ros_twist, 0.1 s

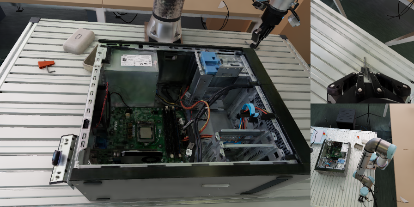R 45 410 14, 0 0 -100, -55 83 0, 14. Camera 735 -123 484, -59 11 -80, 5 99 10

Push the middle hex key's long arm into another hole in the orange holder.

twist: {linear: {x: 0.000, y: 0.000, z: 0.000}, angular: {x: 0.00, y: 0.00, z: 0.00}}
gripper: {position: 0.012}
